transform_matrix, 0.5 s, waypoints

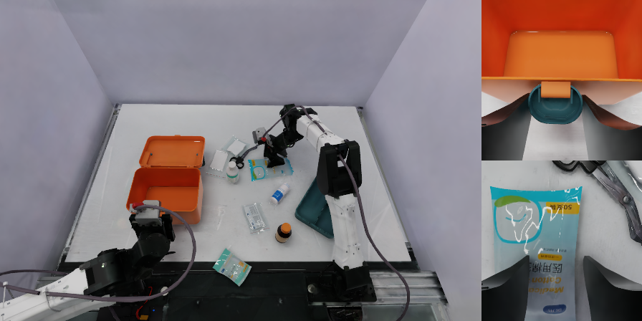R 454 -115 26, -11 67 -73, 99 17 0, 50. L 185 233 107, 94 0 -33, 0 -100 0, 49. Camera -96 9 839, 56 -2 -83, -2 -100 2
right matrix: -0.125 0.986 -0.113 0.454 0.721 0.168 0.672 -0.115 0.681 0.002 -0.732 0.026; gripper: 0.050
left matrix: 0.331 0.004 0.944 0.185 -0.001 -1.000 0.005 0.233 0.944 -0.002 -0.331 0.107; gripper: 0.049

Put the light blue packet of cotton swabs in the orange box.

right matrix: -0.131 0.984 -0.119 0.452 0.735 0.177 0.655 -0.117 0.666 -0.001 -0.746 0.066
left matrix: 0.347 -0.008 0.938 0.184 -0.009 -1.000 -0.005 0.232 0.938 -0.007 -0.347 0.105; gripper: 0.005
